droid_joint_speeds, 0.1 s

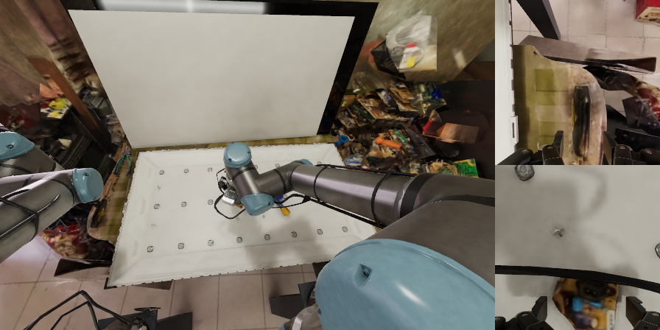R joints 107 -78 127 -142 -94 47, 410 -62 26, 8 -4 -100, 50 87 0, 87. L joints 93 -88 126 -128 -90 7, 415 457 80, 0 0 -100, 8 100 0, 48. Camera 69 2 751, 55 -14 -82, -15 -99 7

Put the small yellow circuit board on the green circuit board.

[-0.01, 0.02, 0.02, -0.04, 0.00, -0.01, 0.00, 0.00, 0.00, 0.00, 0.00, 0.00, 0.00, 0.46]
